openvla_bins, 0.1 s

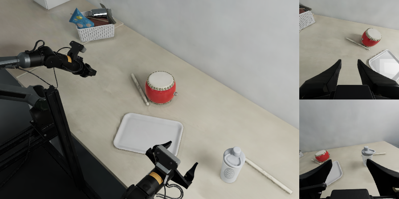R 99 176 1032, 62 -43 66, 75 59 -32, 100. L -248 -120 1366, 55 16 82, 73 37 -57, 47. Camera 1077, 0 -70 -71

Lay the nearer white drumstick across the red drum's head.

128 128 128 128 128 128 255 136 124 134 119 118 125 117
